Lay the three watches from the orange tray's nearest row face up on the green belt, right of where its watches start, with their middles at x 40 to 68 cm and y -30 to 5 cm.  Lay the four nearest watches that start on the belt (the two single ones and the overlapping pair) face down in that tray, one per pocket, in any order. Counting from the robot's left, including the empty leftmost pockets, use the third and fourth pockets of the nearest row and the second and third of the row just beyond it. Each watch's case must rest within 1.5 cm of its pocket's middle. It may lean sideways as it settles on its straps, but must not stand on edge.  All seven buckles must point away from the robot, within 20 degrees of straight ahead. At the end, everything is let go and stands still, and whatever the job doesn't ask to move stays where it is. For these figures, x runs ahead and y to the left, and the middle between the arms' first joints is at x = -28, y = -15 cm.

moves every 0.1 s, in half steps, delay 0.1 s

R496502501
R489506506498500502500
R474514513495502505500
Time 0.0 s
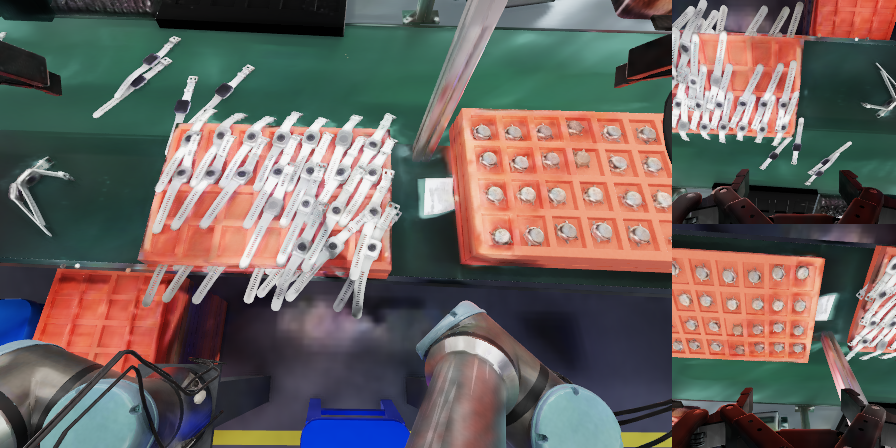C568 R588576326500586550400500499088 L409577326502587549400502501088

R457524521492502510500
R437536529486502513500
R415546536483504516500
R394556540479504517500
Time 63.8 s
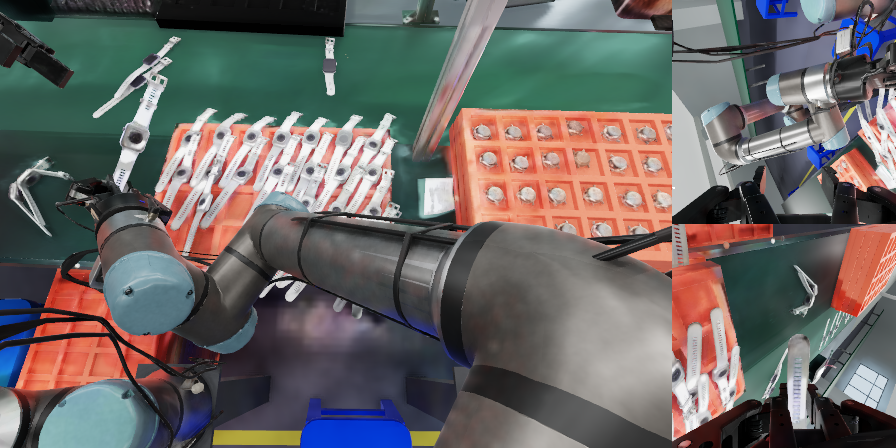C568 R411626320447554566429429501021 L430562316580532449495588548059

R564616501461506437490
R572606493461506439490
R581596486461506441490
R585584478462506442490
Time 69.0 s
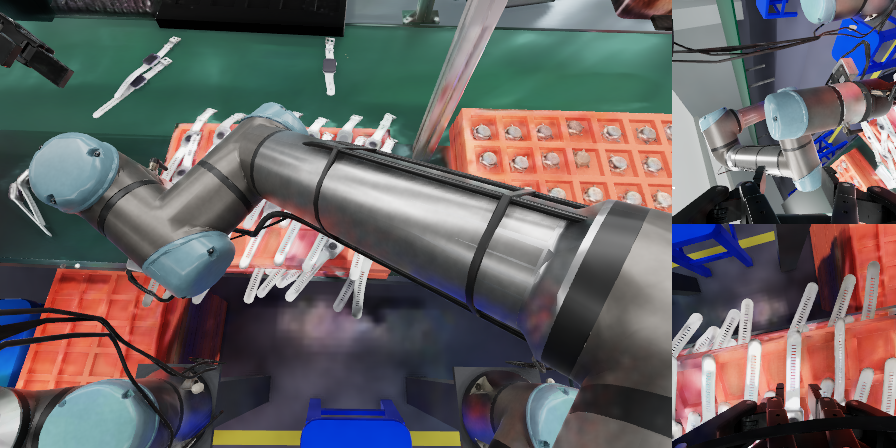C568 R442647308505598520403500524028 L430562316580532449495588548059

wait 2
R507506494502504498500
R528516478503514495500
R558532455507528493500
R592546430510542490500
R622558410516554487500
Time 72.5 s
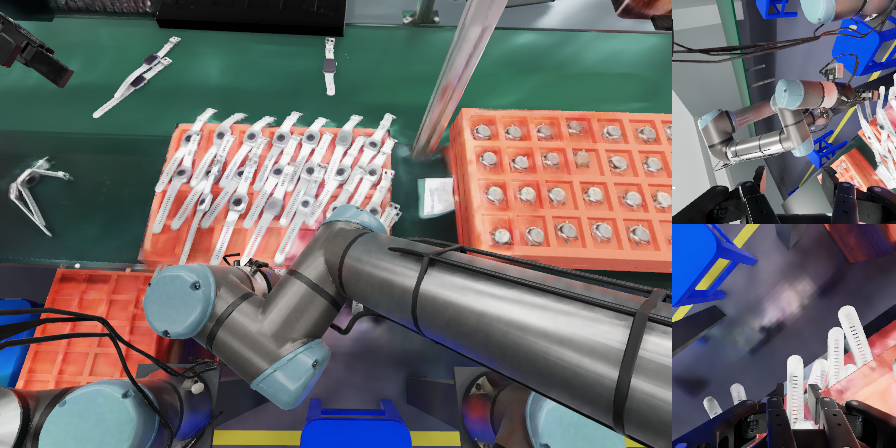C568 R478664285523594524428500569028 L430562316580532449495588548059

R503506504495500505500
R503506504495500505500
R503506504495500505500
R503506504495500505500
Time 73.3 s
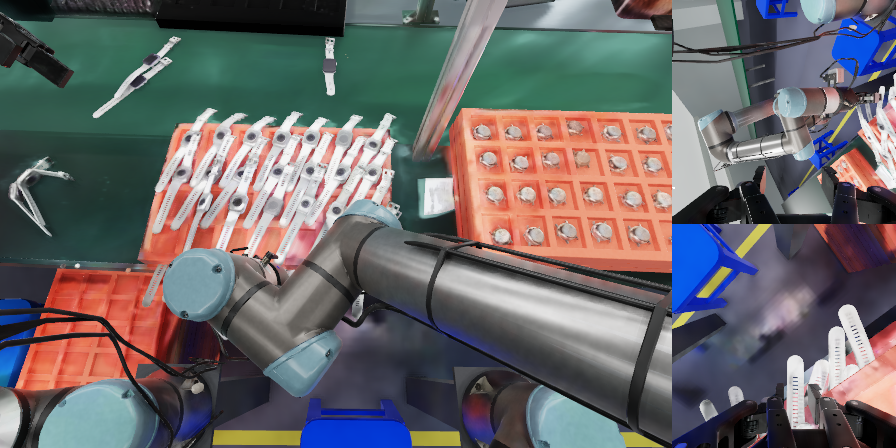C568 R479665286519596519428500569028 L430562316580532449495588548059

R503506504495500505500
R503506504495500505500
R503506504495502505500
R505506503495502505500
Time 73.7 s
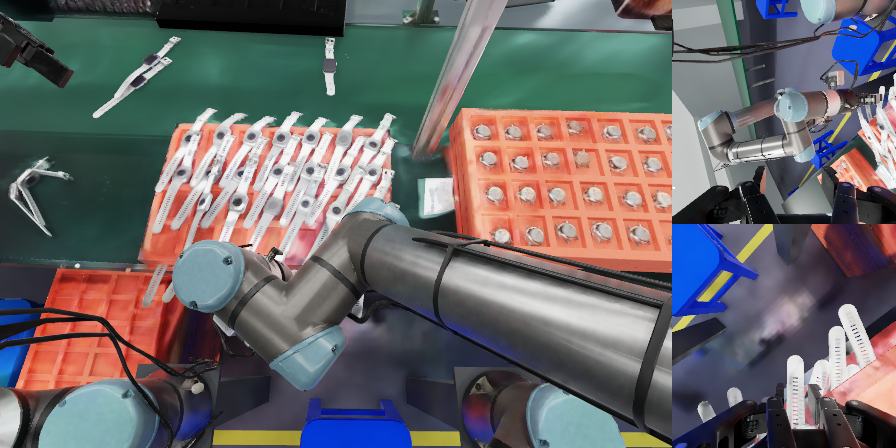C568 R479666287516597517428500569028 L430562316580532449495588548059

R505506503495502505500
R505506503495500505500
R503506504495500505500
R503506504
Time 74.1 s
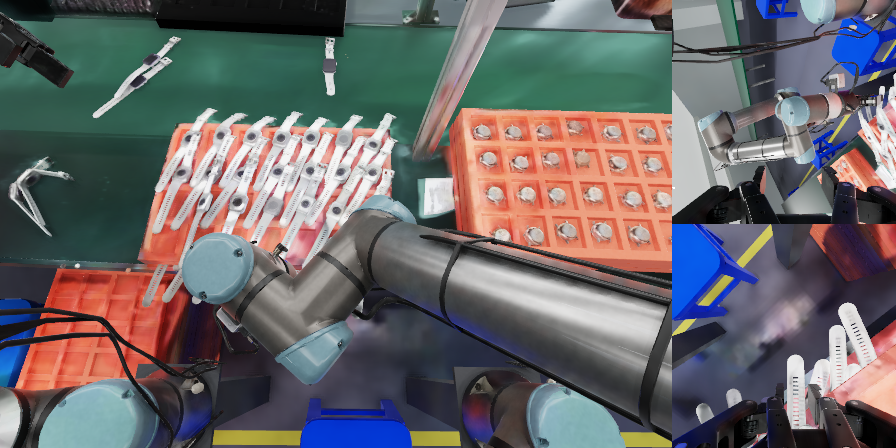C568 R480666287514598515428500570028 L430562316580532449495588548059

R502506502
R502506502
R502506502498500500500
R502508502
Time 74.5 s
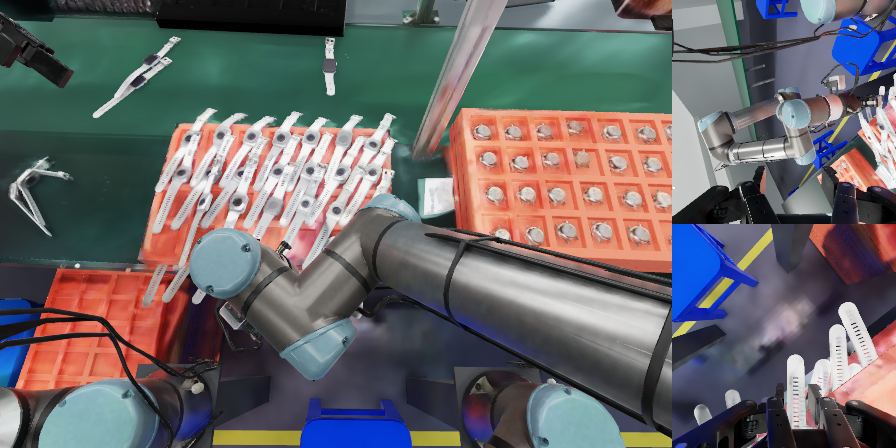C568 R480667287513598514428500570028 L430562316580532449495588548059

R502508502
R502510502498500500500
R502510502
R502508502
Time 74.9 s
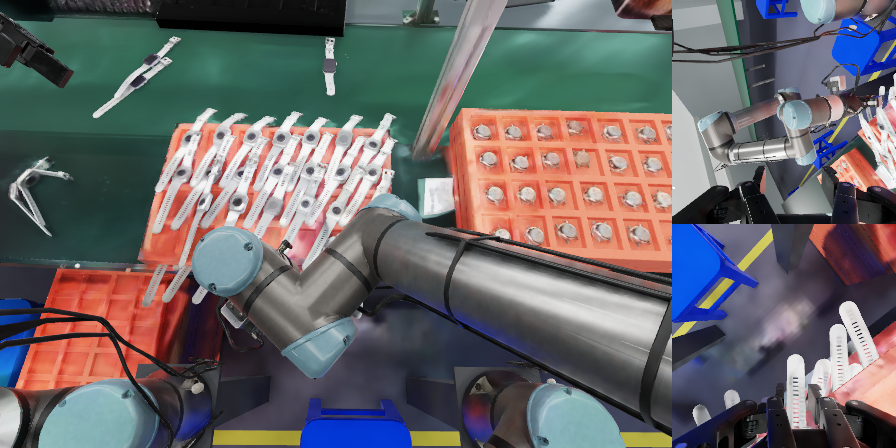C568 R480668288513598513428500569028 L430562316580532449495588548059

R502508502
R502510500
R502510500
R502510500
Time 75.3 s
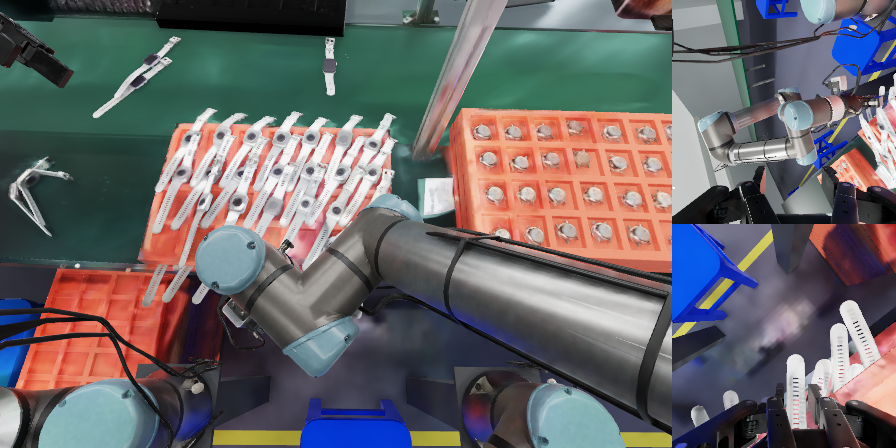C568 R480669288512598513428500569028 L430562316580532449495588548059

R502510500
R502510500
R502510502
R502510502
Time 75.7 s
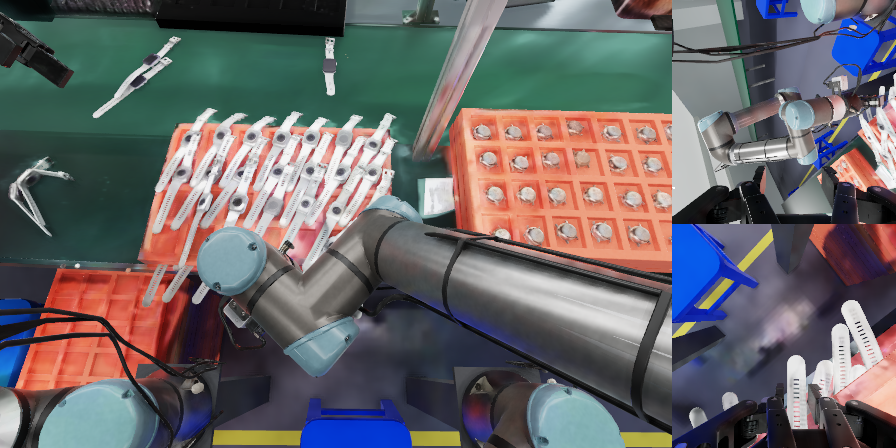C568 R480670288512598513428500569028 L430562316580532449495588548059

R502510502
R502510502
R502510500
R500508500
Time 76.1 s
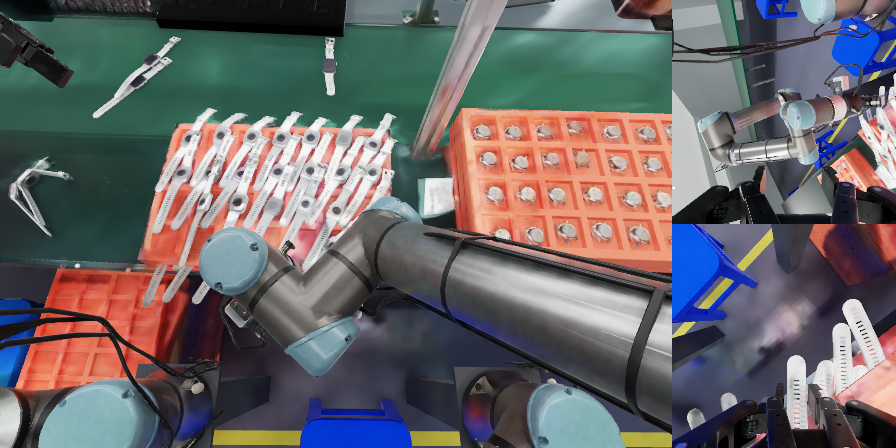C568 R481670288512598513428500569028 L430562316580532449495588548059

R500506500
hold
hold
hold
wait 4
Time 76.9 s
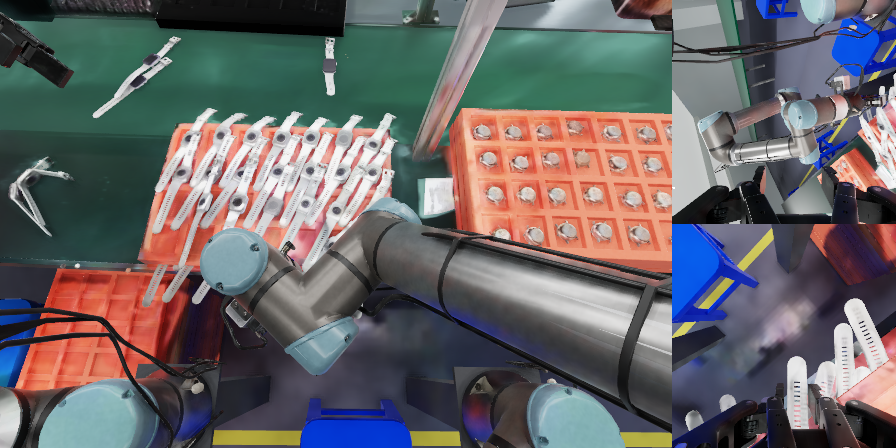C568 R481671288513598513428500570028 L430562316580532449495588548059

hold
hold
R500502500
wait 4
R500500500498500500472
R500500500498500500472
R500500500498500500472
hold
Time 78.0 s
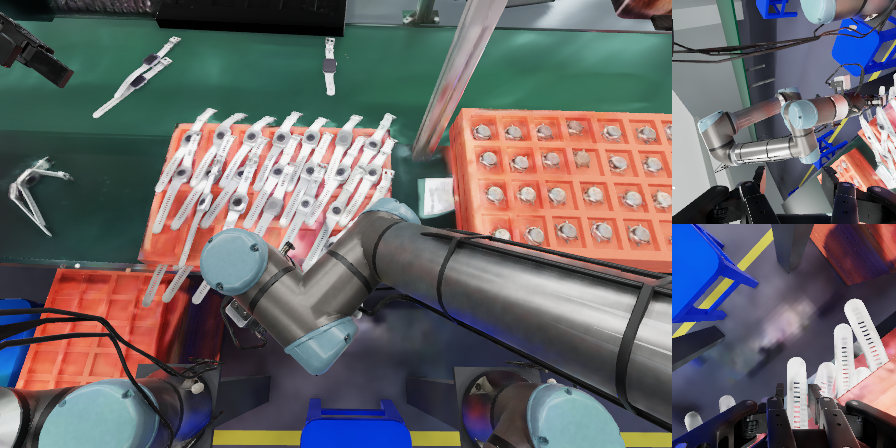C568 R481672288513598512428501569021 L430562316580532449495588548059

R500500500500500500480
R500500500500500500480
R500500500500500500480
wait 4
R500492500
R500484500
R511468494
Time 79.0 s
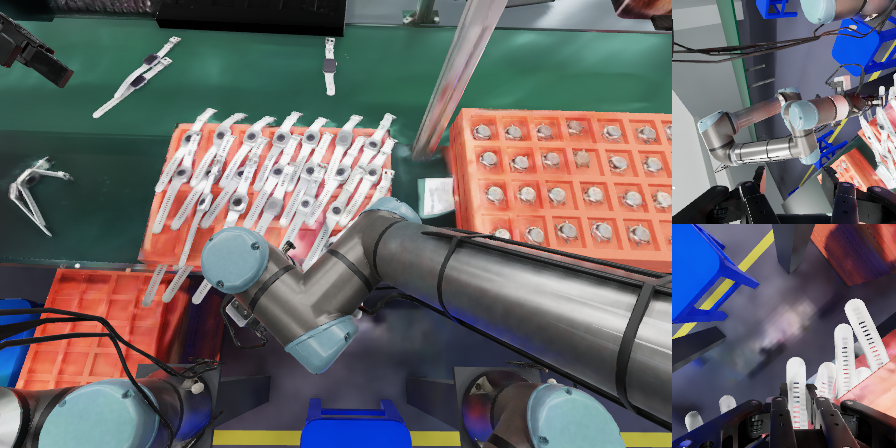C568 R481671288513598512428501569021 L430562316580532449495588548059

R520452488
R525430483
R531412479
R515400483510498508490
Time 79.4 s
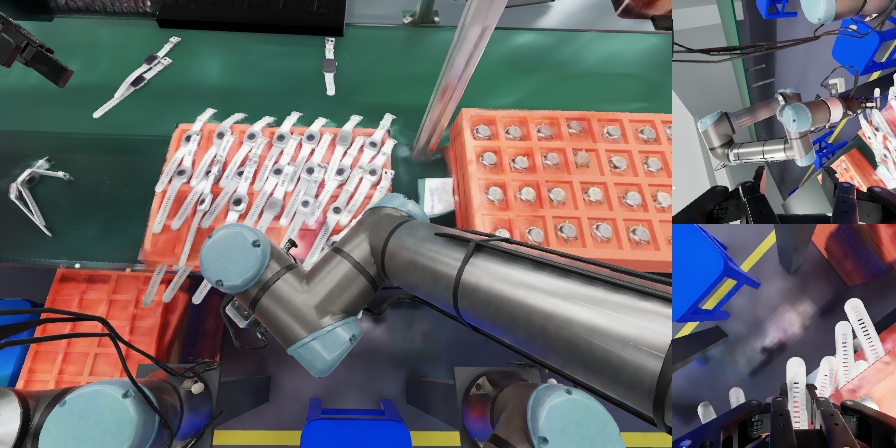C568 R483664286513598512428501569021 L430562316580532449495588548059

R498392490517496515490
R479396496530492525490
R465402499537490531490
R457410501544488538490
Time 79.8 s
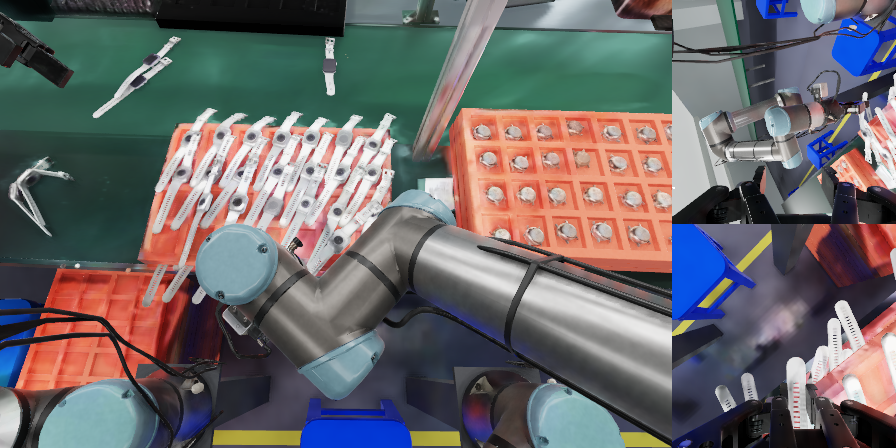C568 R482653285506598520427490568021 L430562316580532449495588548059

R451412502547488539490
R449414502549488541490
R447414501549488541490
R447414501550486543490
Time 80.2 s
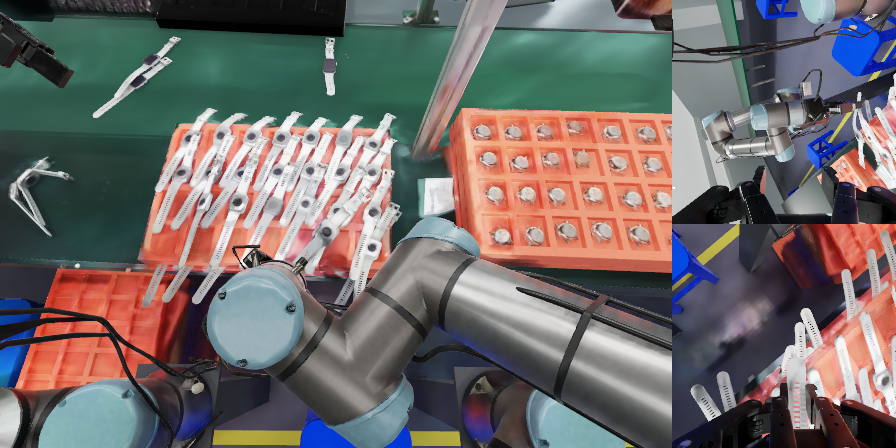C568 R476643286489592539427466560021 L430562316580532449495588548059

R447414501550486543490
R447414501550486543490
R449414500550486543490
R449412500550488543490
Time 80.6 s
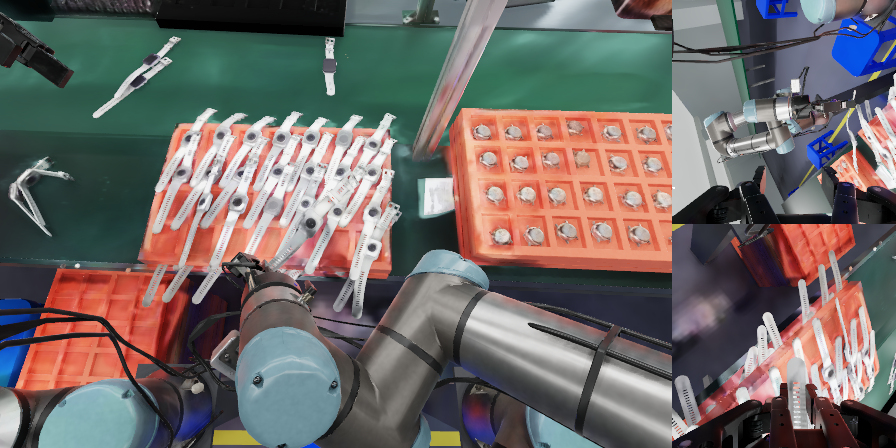C568 R469631286469576557434440544021 L430562316580532449495588548059

R449414498547488541490
R449414498547488541490
R449414498547486541490
R451414498549486541490
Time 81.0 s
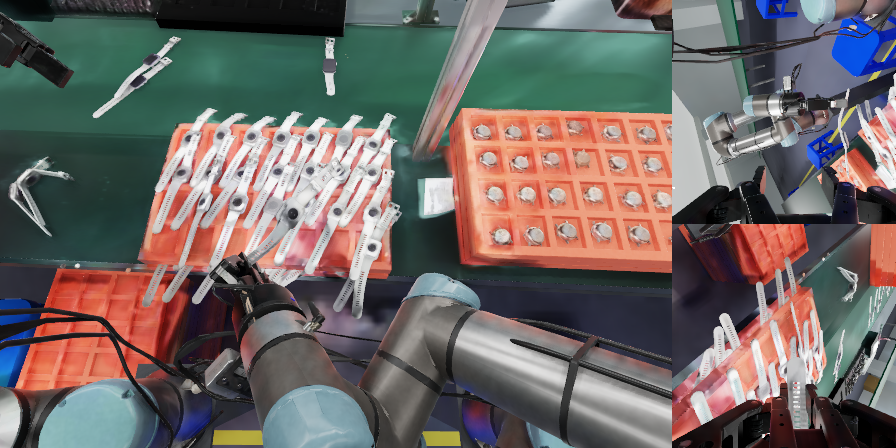C568 R463622287455559567442424529021 L430562316580532449495588548059

R451414498550486543490
R451414498550488543490
R451414498550488543490
R453414497549488541490
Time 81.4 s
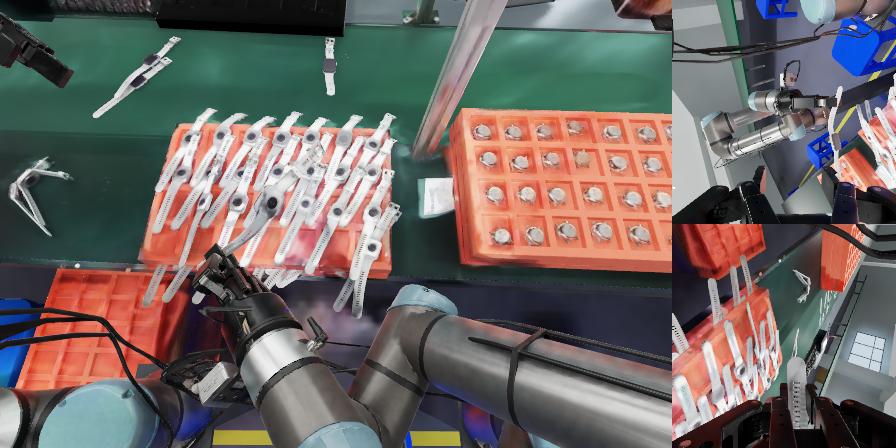C568 R456611287442532574458409506021 L430562316580532449495588548059

R452414495549488541490
R452414495549488541490
R450414496550486543490
R450414496550486543490
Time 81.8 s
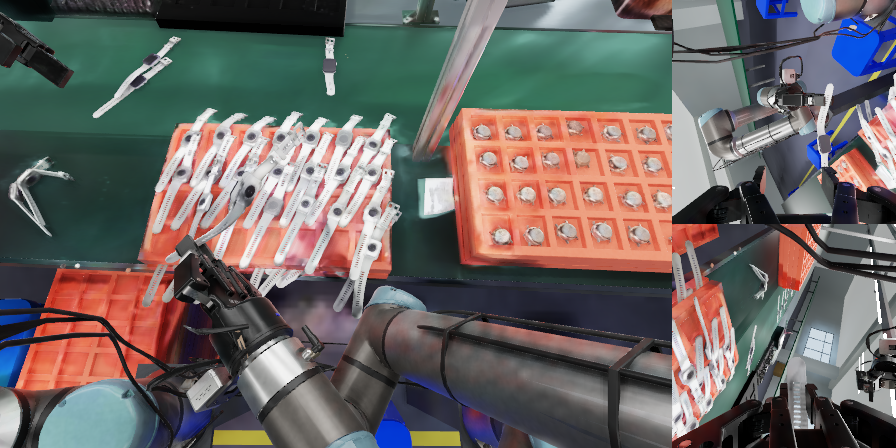C568 R451602287435510576472405488021 L430562316580532449495588548059

R450414496550486543490
R453414497550488543490
R453416497549488541490
R458426496544488538490
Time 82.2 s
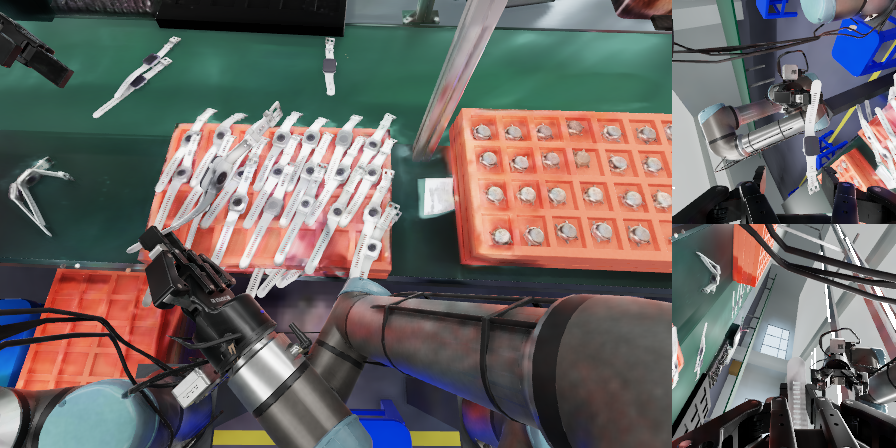C568 R445591286432482571490406468021 L430562316580532449495588548059

R465436497539490533490
R477454497527494523490
R485472497517496515490
R493484497510498508490
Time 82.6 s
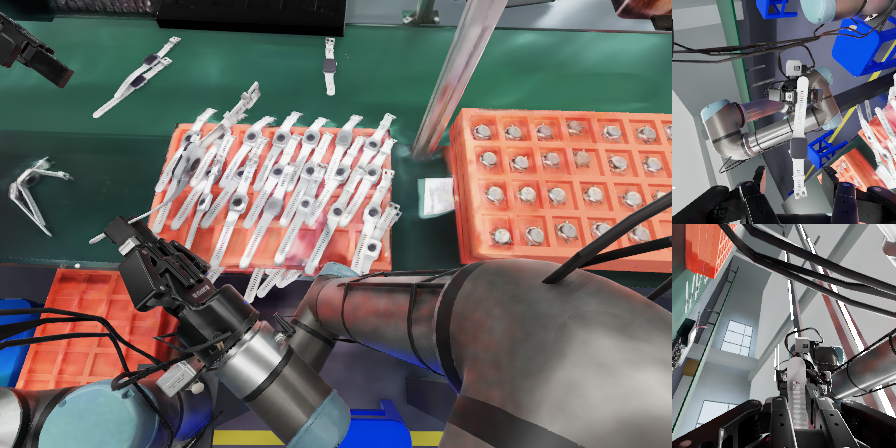C568 R441584286432464564503411454021 L430562316580532449495588548059

R496492499
R498496498
hold
hold
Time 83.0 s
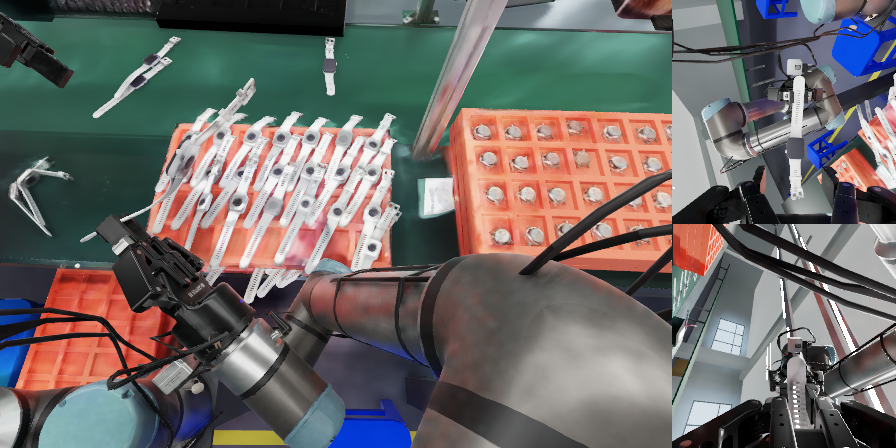C568 R440583286433461563505412452021 L430562316580532449495588548059

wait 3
L516506497
L556522484500498502500
L608544462
L656566433502498502500
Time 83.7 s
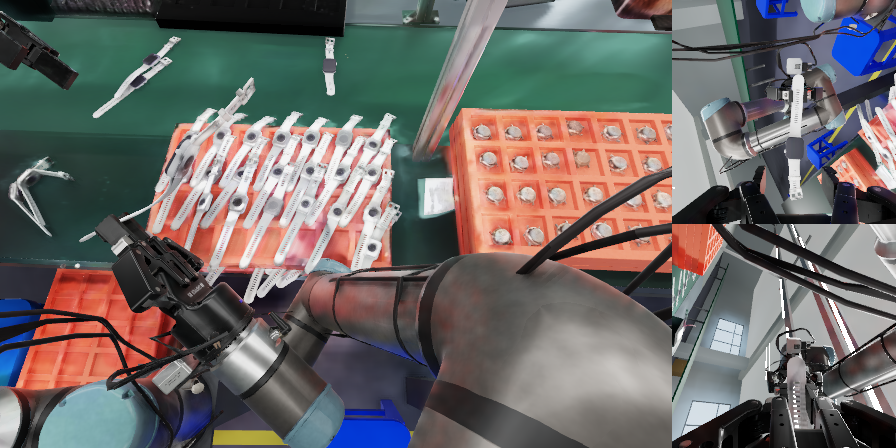C568 R440583286433461563505413452021 L433563315580532449495588548059

L681582406
L676584393502502498500
L641572402
L595550427
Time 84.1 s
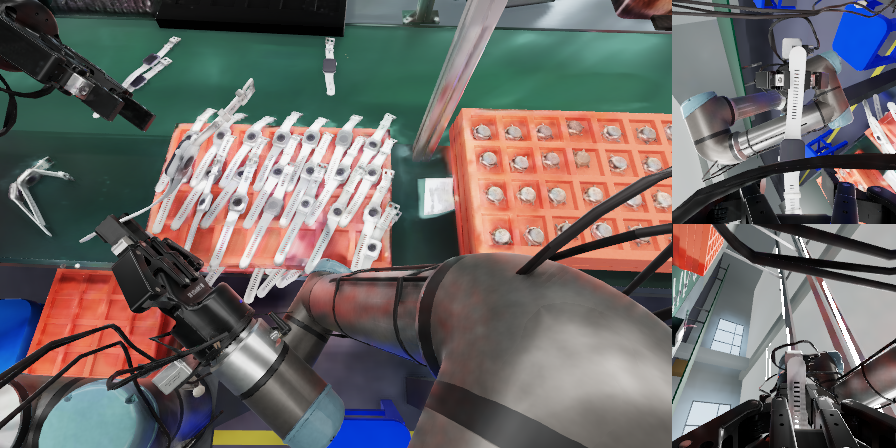C568 R440583286433461563505412452021 L454573305580533450494587548059

L556530454
L529516474
L514508487
L505504495
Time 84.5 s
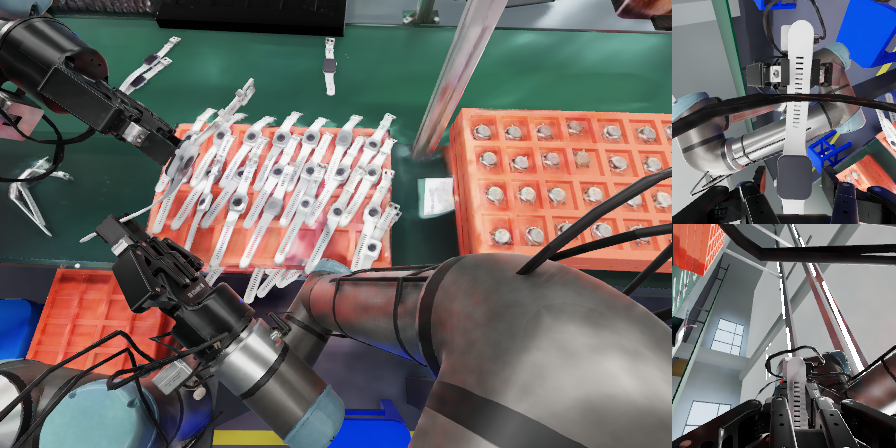C568 R440583286433461563505412452021 L461577299580532449496587548059

hold
L496498503
L495496505
L495496505
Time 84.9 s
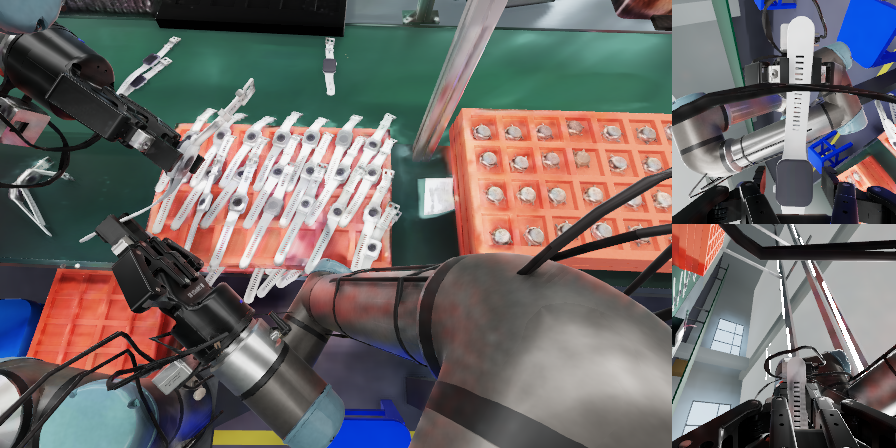C568 R440583286433461563505412452021 L462577298580532449496587548059

L495496505
L496498503
hold
hold
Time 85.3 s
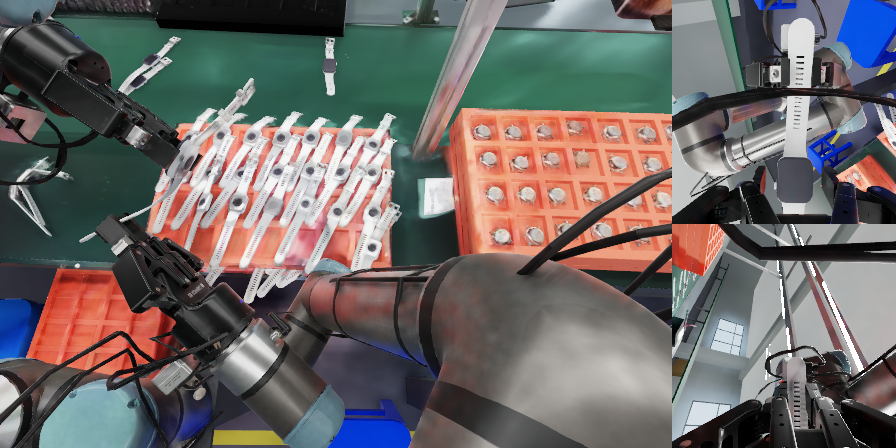C568 R440583286433461563505412452021 L461576299580532449495587548059

L502502500500500500460
L502502500500500500460
L502502500500500500460
hold
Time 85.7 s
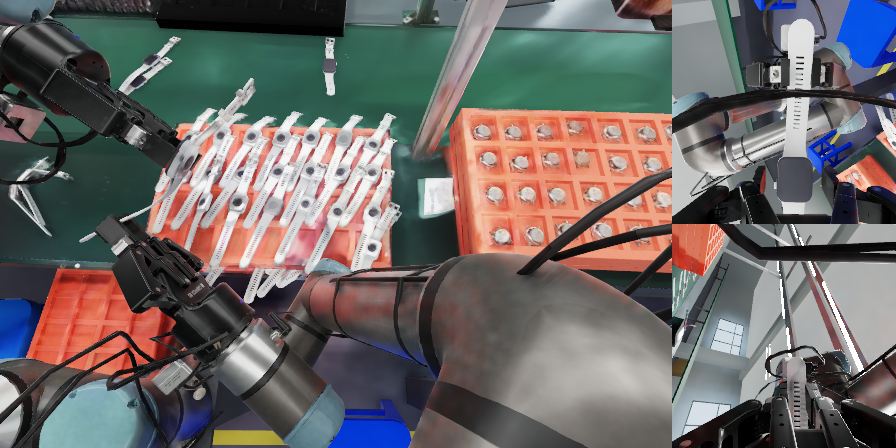C568 R440583286433461563505412452021 L461576299580533449495587549048

L502500498500500500460
L502500498500500500465
L500500498500500500465
R500500500500500500528 L500498498500500500465
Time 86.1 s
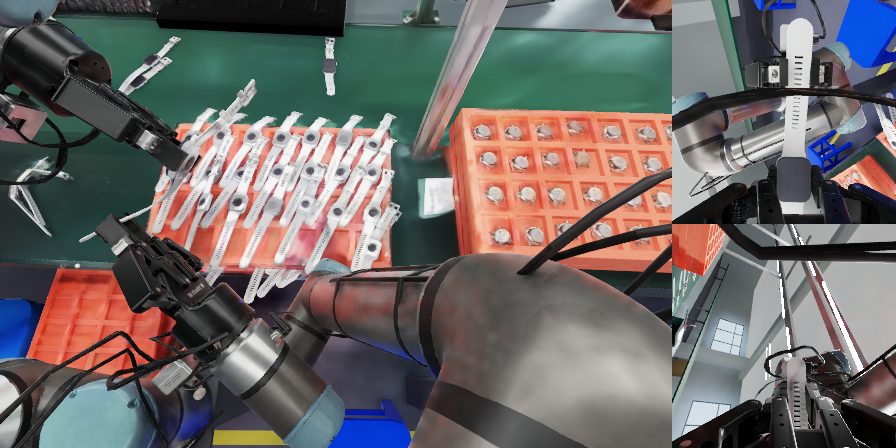C568 R440583286433461563505413452021 L461577299580533449495587549035

R500500500500500500528
R500500500500500500528
R500500500500500500528
R500500500500500500521
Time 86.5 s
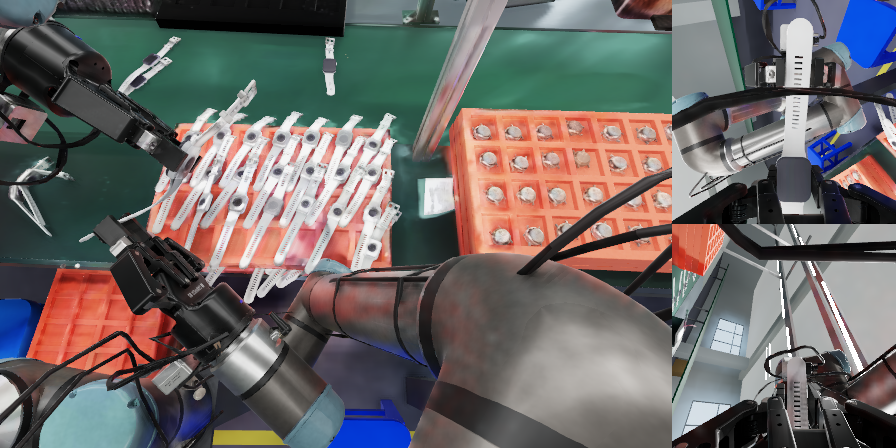C568 R440583286433461563505413452043 L461577299580532449495587549035

R500500500500500500505
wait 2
L499502504
L499508515499502504490
L500518529498504511490
L500532549496506519490
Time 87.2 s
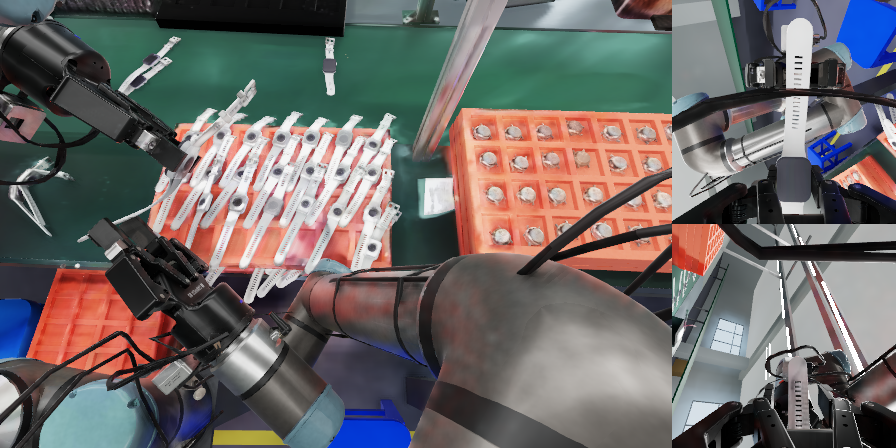C568 R440583286433461563505413452048 L461577300579533449495587548035

L500546569495508527490
L498562592495508538490
L499578616495508546490
L500594641497506554490
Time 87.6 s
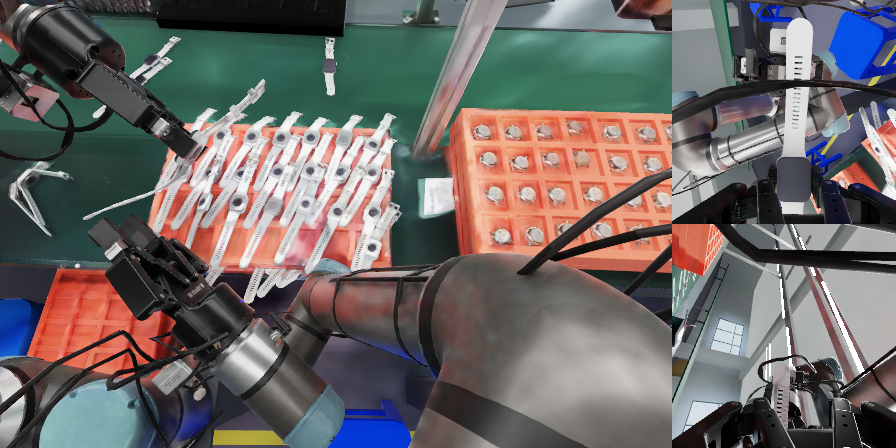C568 R440583286433461563505413452048 L461582308573541445486587547035

L501612665498502562490
L504628689502498569490
L507644713505492575490
L506616670506492558490
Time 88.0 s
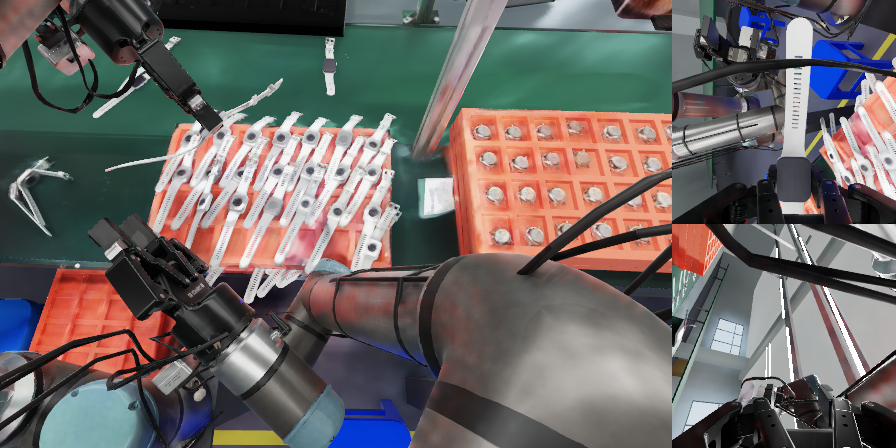C568 R440583286433461563505413452048 L461595328559559444464581547035

L509624686510488559490
L513636702515482562490
L519654731520474567490
L516626689517478554490
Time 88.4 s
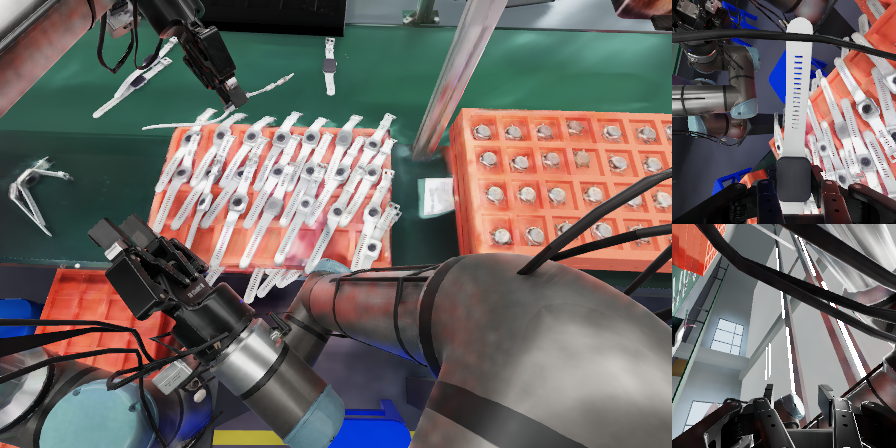C568 R440583286433461563505413452048 L462611351544575450442566548035

L521634704521472555490
L526642717526466556490
L523614673521472545490
L529624694526464546490
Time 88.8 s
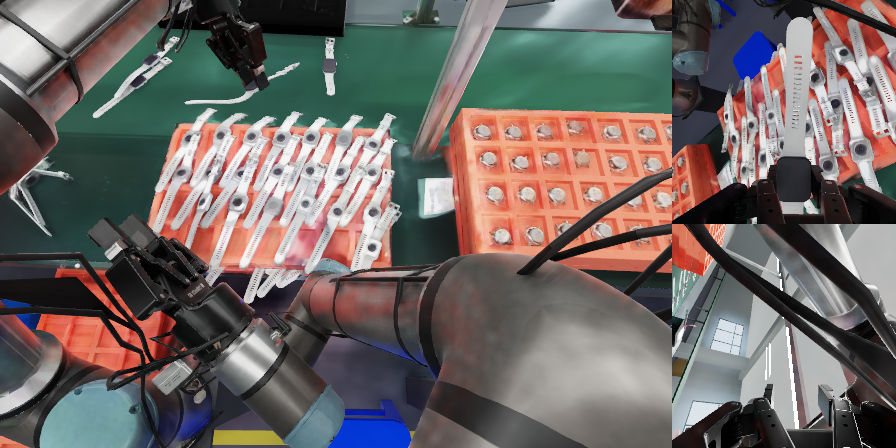C568 R440583286433461563505413452048 L464627376530587462423546545035

L534630705530458545490
L540640725536452546490
L532612679530460537490
L534614679533458534490
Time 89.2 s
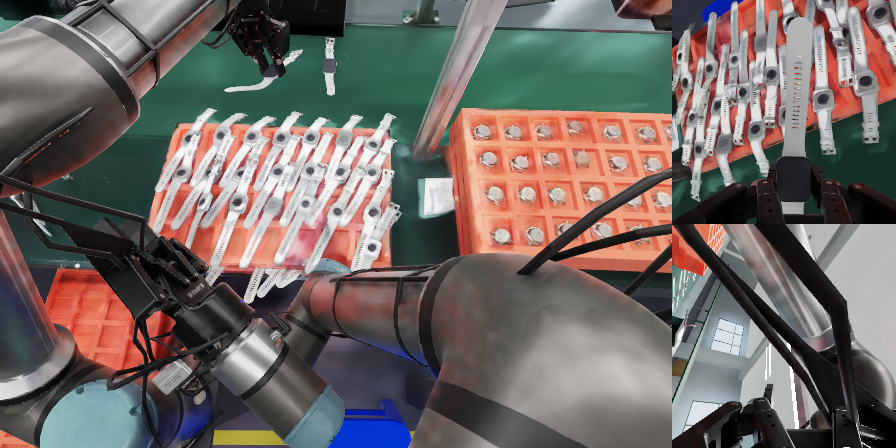C568 R440583286433461563505413452048 L468643403517596480409523534035

L538610674535456530490
L540610676538452527490
L541608671538452525490
L540598657537454521490
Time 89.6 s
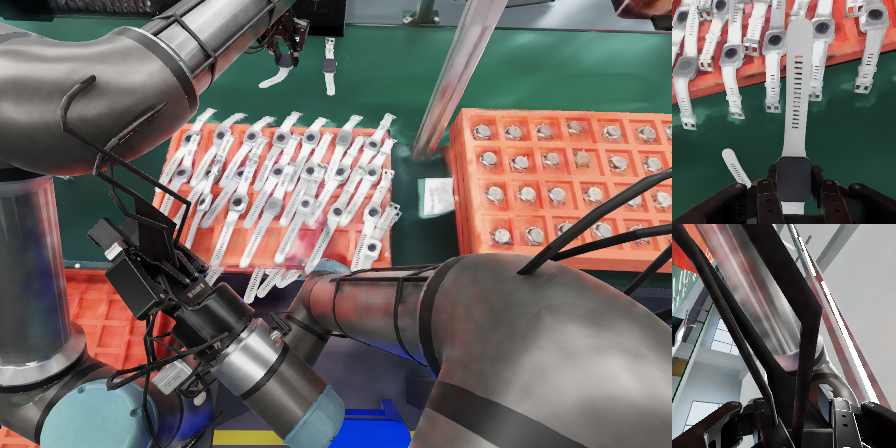C568 R440583286433461563505413452048 L472654421508599495403509521035

L535584634532460516490
L530568606527466511490
L521550575520476508490
L514534548513484505490
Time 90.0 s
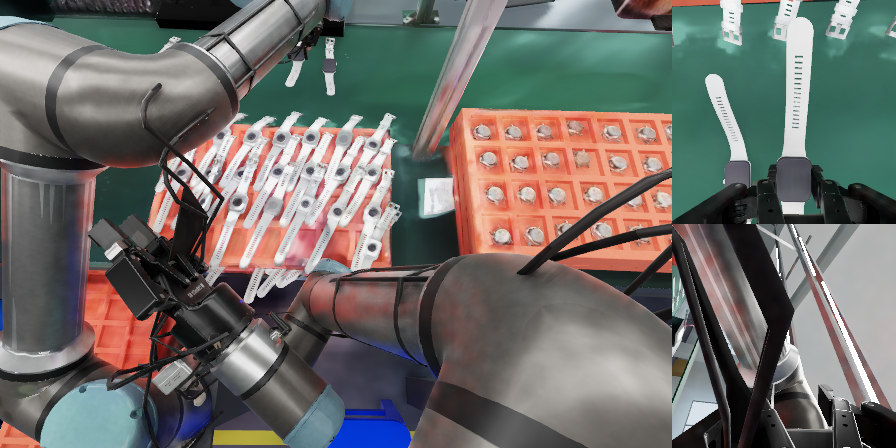C568 R440583286433461563505413452048 L476663436502600508400501505035

L510522527507490503490
L505514513504496501490
L504510507
L503508504
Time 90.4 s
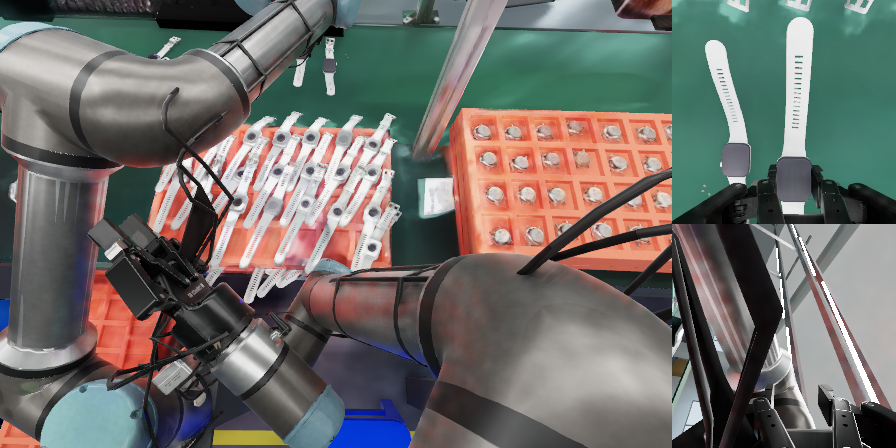C568 R440583286433461563505413452048 L477665439500599512400500502035

L502508502
L502508500
L500506498
L500504498
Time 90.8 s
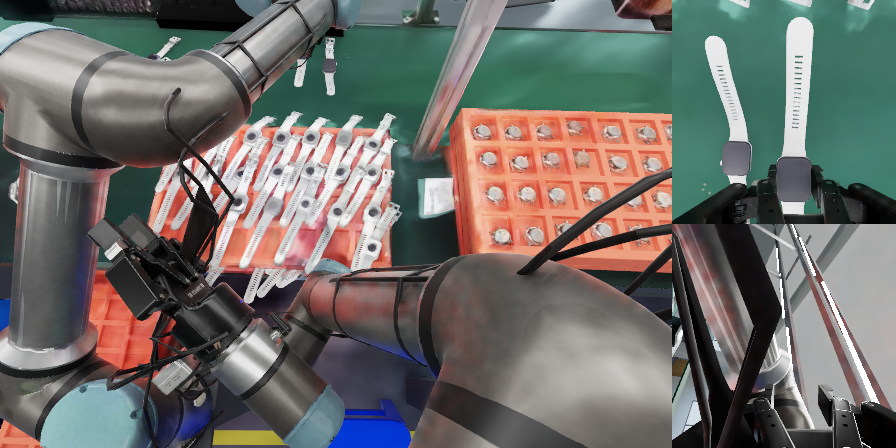C568 R440583286433461563505413452048 L477666440500599512400500502035

hold
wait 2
L500518500
L500558500
L500576500
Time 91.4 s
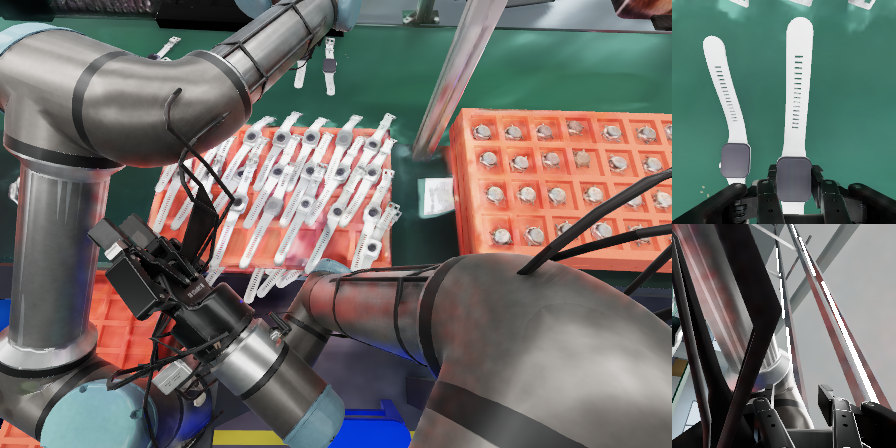C568 R440583286433461563505413452048 L477668439500599512400500502035

L500568500
L500550500
L500528500
L500514500
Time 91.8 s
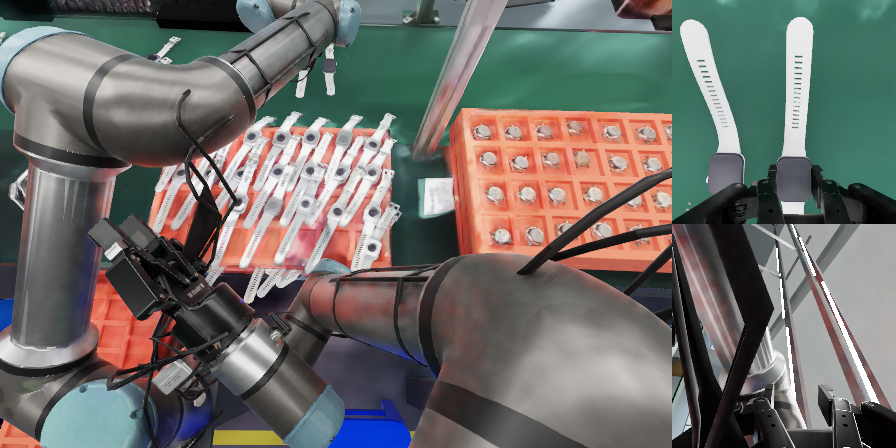C568 R440583286433461563505413452048 L477675439500599512400500502035

L500506500
hold
hold
L500496500
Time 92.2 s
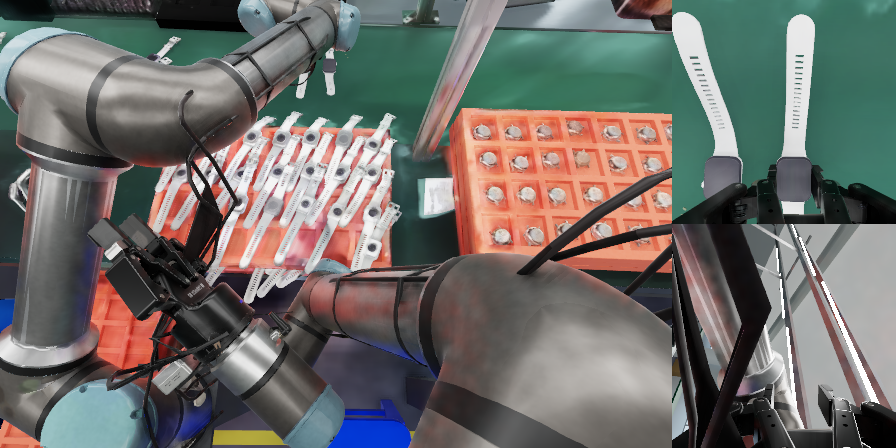C568 R440583286433461563505413452048 L477676439500599512400500502035

L500496500
L500494500498500500517
L500494500498500500517
L500492500498500500517
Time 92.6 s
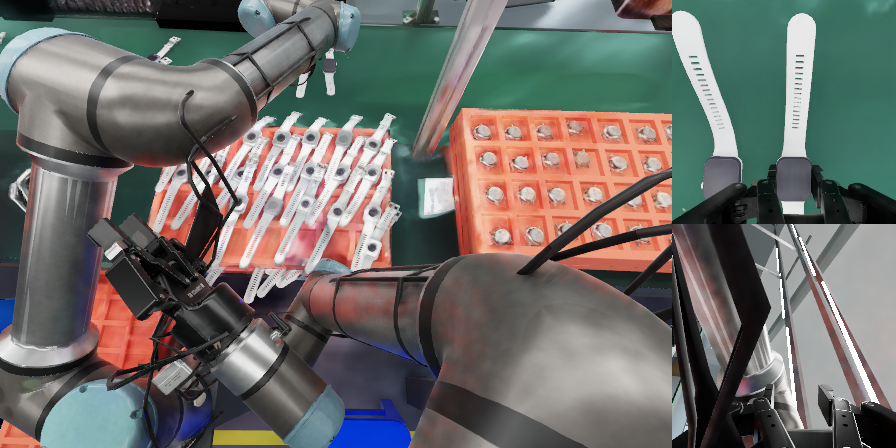C568 R440583286433461563505413452048 L477677439500599512400500502035

L500492500500500500517
L500472500500500500516
L500450500
L494416499
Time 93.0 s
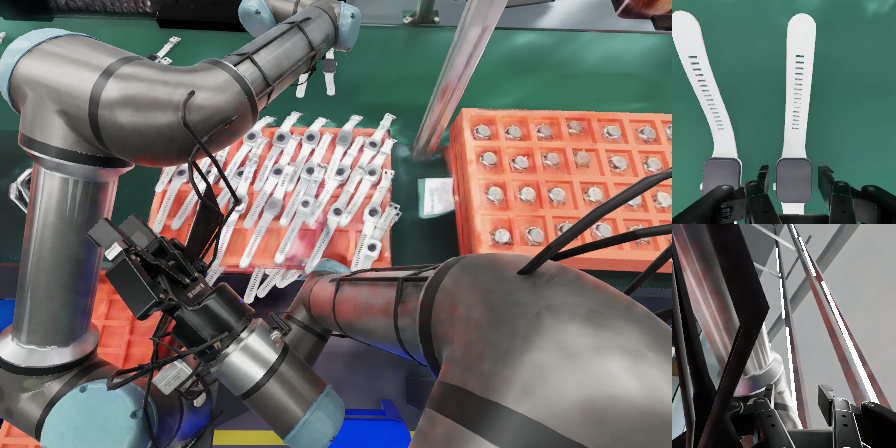C568 R440583286433461563505413452048 L477677439500599511400500502052

L488384500
L480384502
L472392502
L476420501
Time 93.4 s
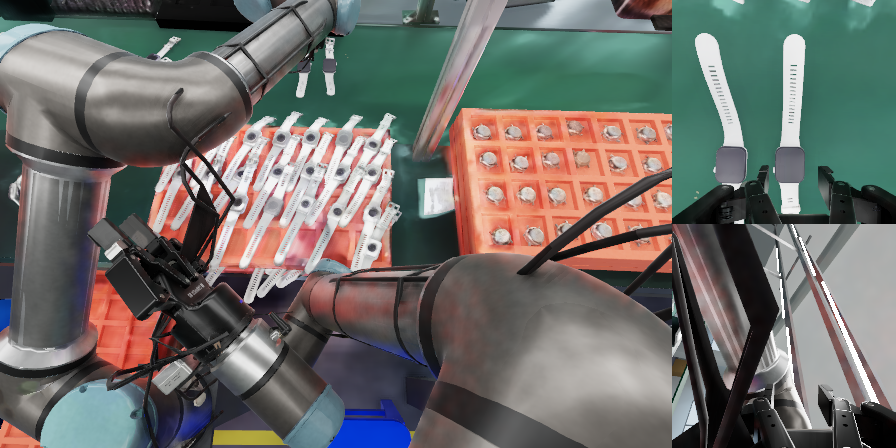C568 R440583286433461563505413452048 L476665439500599511400500502052

L482444502
L488464500
L494474501
L496480501
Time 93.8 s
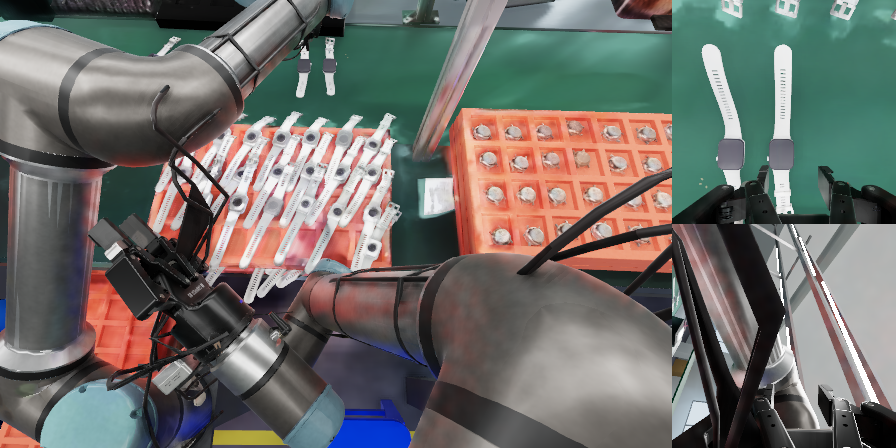C568 R440583286433461563505413452048 L474660439500599511400500502052

L498484500
L498486500
L498490500
L500494500
